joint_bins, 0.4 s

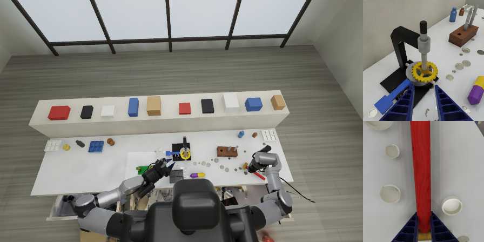R joints -21 -61 14 -67 -67 74 33, 327 -493 20, 0 0 -100, -76 65 0, 17. L joints -25 72 -58 -129 -21 19 16, 361 65 187, 61 -70 -38, -76 -65 0, 30. Camera 31 19 1317, 49 -2 -87, -5 -100 0

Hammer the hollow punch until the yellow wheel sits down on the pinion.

128 129 128 130 128 127 127 0 128 128 128 128 128 128 128 74
